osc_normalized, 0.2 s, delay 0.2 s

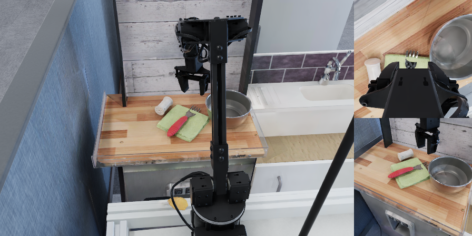R 360 10 78, -7 -10 -99, -49 -86 13, 44. Camera -341 90 586, 75 -4 -66, -5 -100 0

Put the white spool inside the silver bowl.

[0.006, 0.128, -0.043, 0.039, -0.020, -0.006, -0.70]
